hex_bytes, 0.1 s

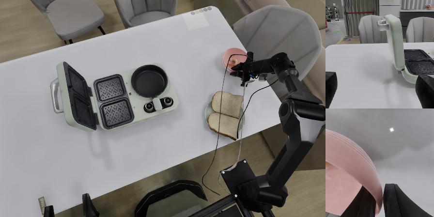R 350 730 478, -43 82 38, -21 32 -93, 6. L -260 587 -64, -31 6 95, 95 5 30, 83. Camera 784, 2 93 37, 100 -2 0

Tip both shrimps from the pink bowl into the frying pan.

7947F37BD800800800FFF800800800800800800000
